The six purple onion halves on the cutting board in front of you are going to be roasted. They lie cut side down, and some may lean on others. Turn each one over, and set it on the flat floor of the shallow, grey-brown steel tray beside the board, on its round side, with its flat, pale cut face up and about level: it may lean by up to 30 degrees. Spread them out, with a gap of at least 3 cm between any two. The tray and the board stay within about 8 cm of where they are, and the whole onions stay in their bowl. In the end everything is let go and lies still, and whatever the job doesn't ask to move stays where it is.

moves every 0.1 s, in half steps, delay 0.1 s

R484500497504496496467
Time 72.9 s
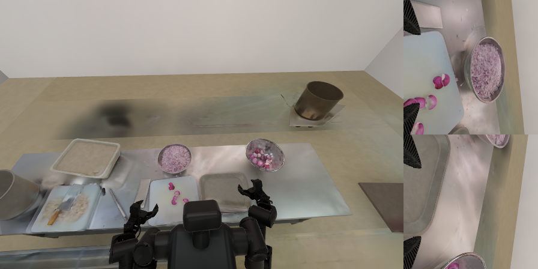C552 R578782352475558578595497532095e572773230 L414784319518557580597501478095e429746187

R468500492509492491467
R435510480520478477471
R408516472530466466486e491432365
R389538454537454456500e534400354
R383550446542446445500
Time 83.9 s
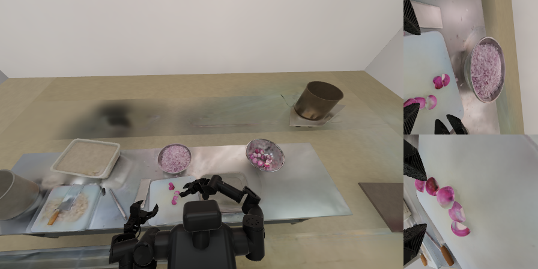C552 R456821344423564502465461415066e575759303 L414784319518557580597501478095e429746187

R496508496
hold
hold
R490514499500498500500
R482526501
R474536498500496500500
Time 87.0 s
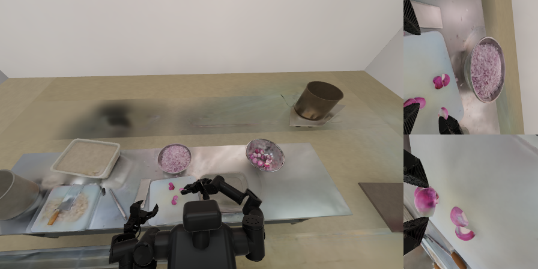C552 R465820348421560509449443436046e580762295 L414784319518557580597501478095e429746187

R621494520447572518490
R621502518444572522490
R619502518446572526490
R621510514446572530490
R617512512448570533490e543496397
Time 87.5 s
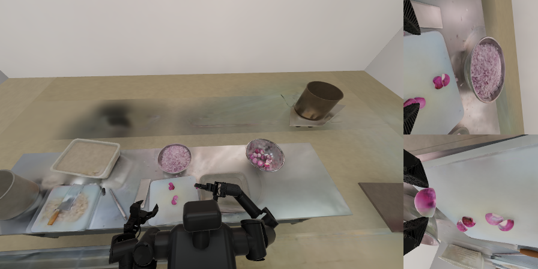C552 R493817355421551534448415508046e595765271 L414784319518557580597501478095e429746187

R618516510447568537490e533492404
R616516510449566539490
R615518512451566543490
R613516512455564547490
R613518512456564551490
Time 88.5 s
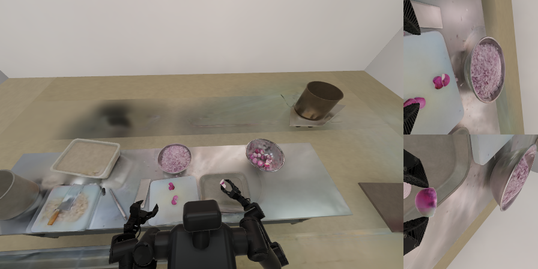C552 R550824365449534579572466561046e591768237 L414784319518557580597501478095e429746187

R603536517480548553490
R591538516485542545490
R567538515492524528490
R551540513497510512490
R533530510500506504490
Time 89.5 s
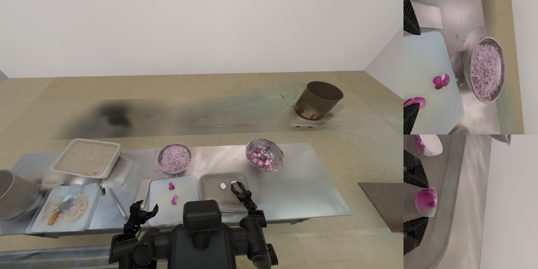C552 R572837369464529588593500538046e583772240 L414784319518557580597501478095e429746187

hold
hold
hold
R502498500500500500520 L508502501501506508467
R502496500500500500520 L518504501505512518467
R502482498500500500518 L536516498507528541471e444414468
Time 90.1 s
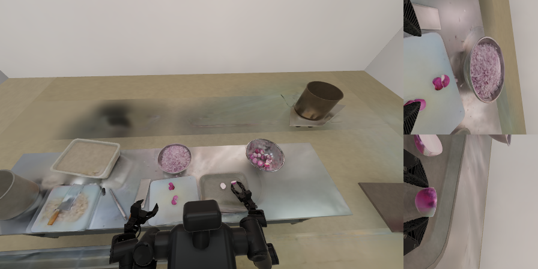C552 R572836369464529588592500538057e585771239 L414784319517556581596509474080e425741186

R504472494500500500508 L548526495510540557483e414392474
R515434489 L563546484507552571495
R525406482498502500500 L563554484509556581500
R547406481492508495500 L565556486508556583500
R566428478484514493500 L563558488508556585500
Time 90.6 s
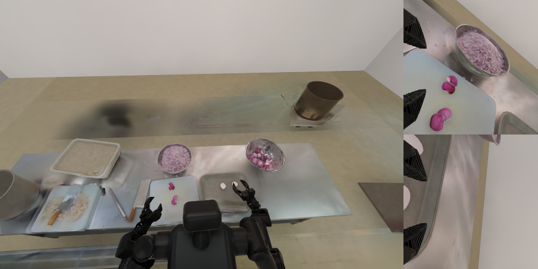C552 R578820367467532589594501535065e590767232 L425792320511557582548569446063e406726187

R555458484488510493500 L563558490508554585500
R539482489496504496500 L563558492508554589500
R519502491 L563564494504556594500
R508504495 L562570496503560604500e508588537
R500502496 L558576502503560610500e524596534
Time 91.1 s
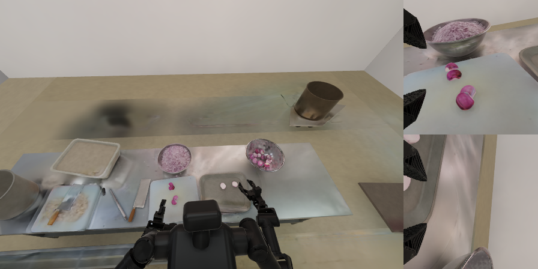C552 R586814365472537589595500530065e594762226 L436804319504558582466578447063e393733200

L556584504500558616500e529596538
L545582509497550604500e529590542
L535576514494540586500e525580544
L519552519497518542500
L509532521499506512500
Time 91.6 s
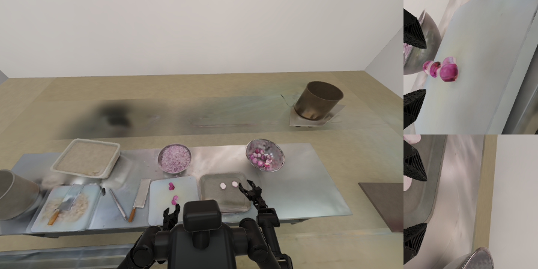C552 R586815365472537589595500530065e595762226 L445821320491558581409527470063e398749207

L503518510
L502504504
hold
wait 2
L499514508
L495526516
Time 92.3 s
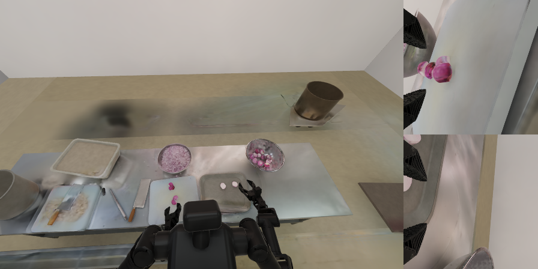C552 R586815365472537589595500530065e595762226 L445824322490558581408526470063e400753209

L494536526
L494538530
L496530526
L499522520
L501512510
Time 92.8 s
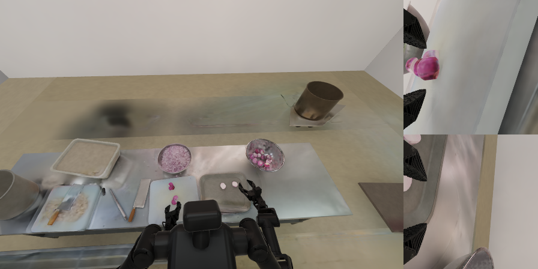C552 R586815365472537589595500530065e595762226 L444832327490558581408526470063e403757212

L502504504
hold
hold
L502500500502500498460
L502500500502500498460
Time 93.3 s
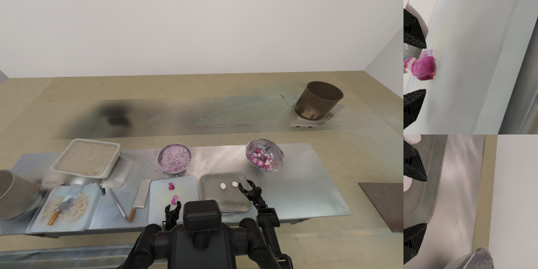C552 R586815365472537589595500530065e595762226 L444833328490558581408526470056e403758212

L500502498500500500460
L500500498500500500462
L500500498500500500465
L500500498500500500465
L500500500500500500465
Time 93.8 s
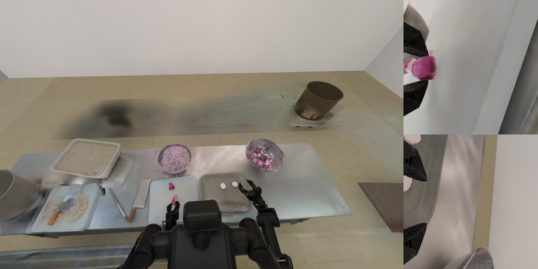C552 R586815365472537589595500530065e595762226 L444833328490558581408526470036e403758212

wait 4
L502486500
L506472502
L531456514503504488490
L556444528508508474490
L585448544510516445490
L601458553507520420490
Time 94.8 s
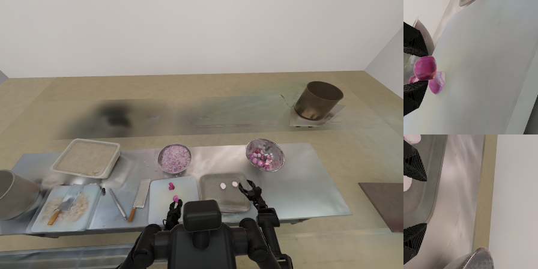C552 R586815365472537589595500530065e595762226 L458824331510556582415548478036e402758215

L594468559494516413490
L592478558482516413490
L592480564470512416490
L590490564457508419490
L592490568449502424490
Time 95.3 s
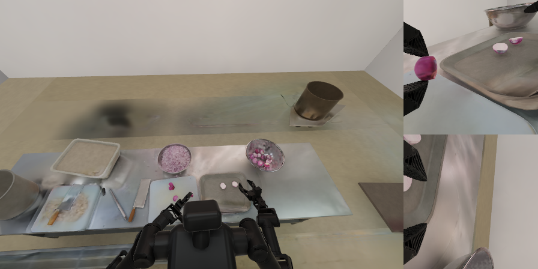C552 R586815365472537589595500530065e595762226 L485820342561544566474590464036e403765229

L592498566441500430490
L598508559432498437490
L598514559426494443490
L601518555423490447490
L599522553421486453490
